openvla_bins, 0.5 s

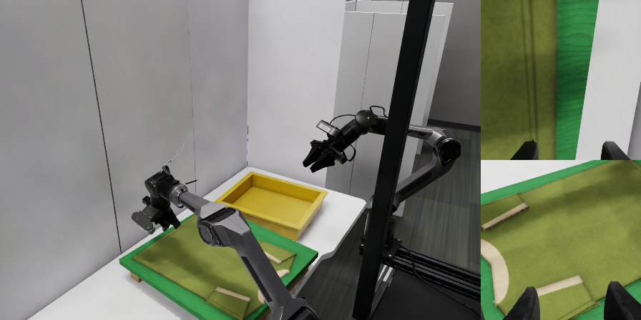R 212 15 1169, -77 61 -17, -47 -37 80, 30. L -253 206 1244, -12 65 75, -78 -53 33, 29. Camera 866, 0 -90 -43

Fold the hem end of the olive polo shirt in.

128 128 128 128 128 128 78 127 144 138 125 130 125 77
